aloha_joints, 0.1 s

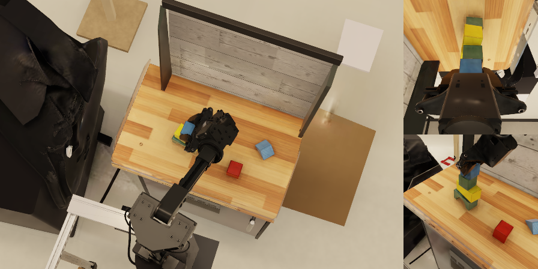R joints -12 1 33 35 63 65, 270 29 115, 7 49 -87, -99 11 -1, 29. Camera -69 -110 1442, 25 8 -97, 31 -95 0
[-0.208, 0.017, 0.576, 0.619, 1.104, 1.142, 0.57]

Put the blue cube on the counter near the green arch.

[-0.211, 0.013, 0.569, 0.615, 1.111, 1.145, 0.00]
